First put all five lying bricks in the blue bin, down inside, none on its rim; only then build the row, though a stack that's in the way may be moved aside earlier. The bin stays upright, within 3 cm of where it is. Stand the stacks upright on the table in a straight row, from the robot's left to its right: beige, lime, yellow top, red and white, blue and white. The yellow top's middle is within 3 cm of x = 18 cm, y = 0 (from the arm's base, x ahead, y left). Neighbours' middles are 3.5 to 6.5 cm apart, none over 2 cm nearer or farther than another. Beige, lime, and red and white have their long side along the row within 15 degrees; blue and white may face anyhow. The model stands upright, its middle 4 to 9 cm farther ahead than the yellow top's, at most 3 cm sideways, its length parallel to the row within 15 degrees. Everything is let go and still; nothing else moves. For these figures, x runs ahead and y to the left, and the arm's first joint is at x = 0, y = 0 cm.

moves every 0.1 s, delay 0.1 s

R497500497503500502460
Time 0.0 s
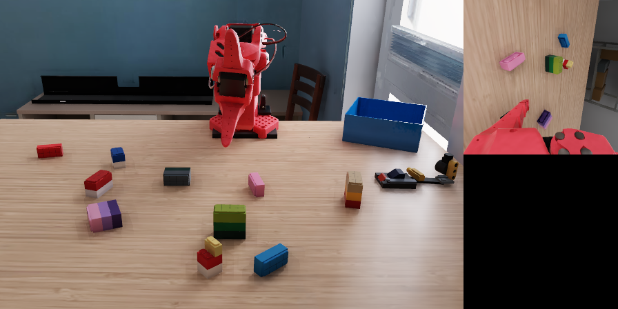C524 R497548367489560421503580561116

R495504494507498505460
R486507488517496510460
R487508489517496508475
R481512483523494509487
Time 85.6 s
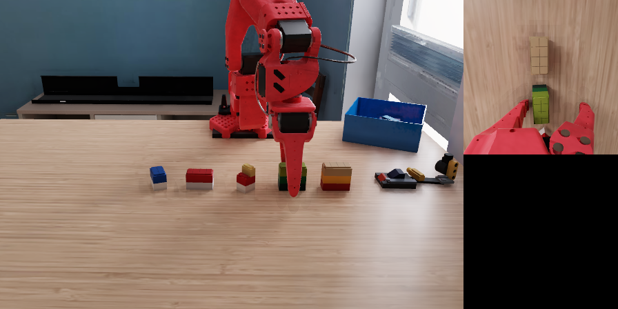C524 R516561367502600495502505600054

R520469500499498499500
R537480502500495499500
R548492504502495500500
R556499509504493502500
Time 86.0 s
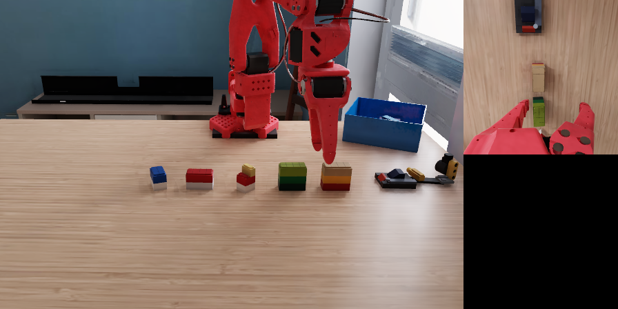C524 R528552367503600494498506600054

R560500511502493501500
R553501513502494501500
R546501513501495501500
R526505508
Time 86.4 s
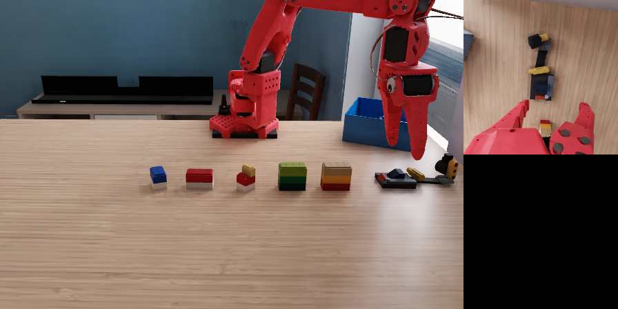C524 R551552371503600498490502600054

R509509504
R501505501
hold
hold
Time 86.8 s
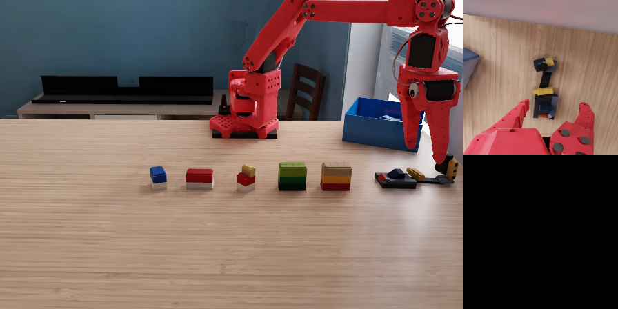C524 R555554372502600499489501599054

hold
hold
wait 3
R500505500500501501495
R500510500500501501495
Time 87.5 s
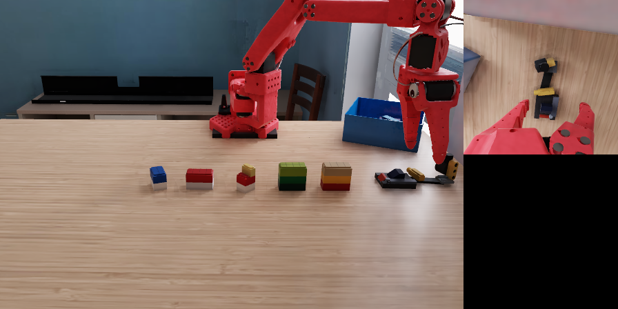C524 R555554372502600499489502599054

R499516500501501501491
R499518501501500501491
R499513501501500501491
R499509501501500501491
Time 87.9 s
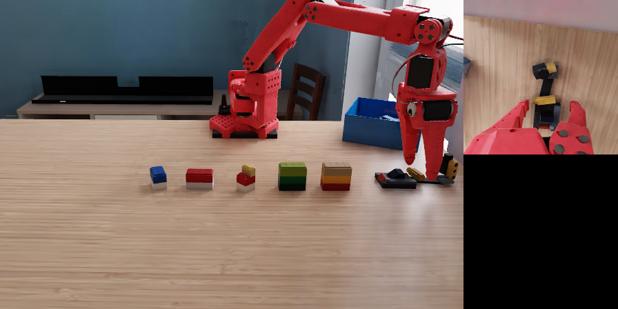C524 R556560372502600499490501599043

R499504496500501500491
R498500492500503500491
R499499493500503500491
R500499497500501500491
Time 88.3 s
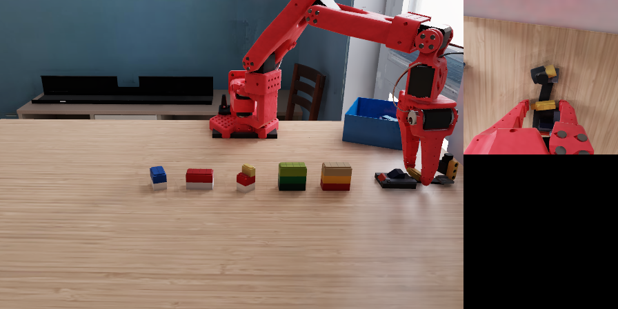C524 R556562372502600499490501599031

R498495498500501500491
R499489498499501499491
R499482497499501499491
R500476497499501499495
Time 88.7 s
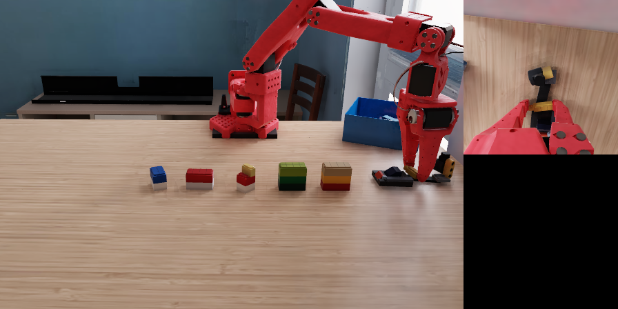C524 R556560372500600500490500599026

R499480497499501499495
R498486498500501500495
R498492498500501500505
R499496497
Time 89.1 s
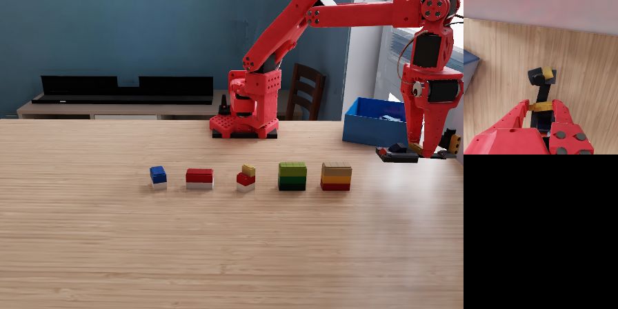C524 R556553372501600499490501599026

R498499498
R498499498
R499499498
R498499498
R499499499
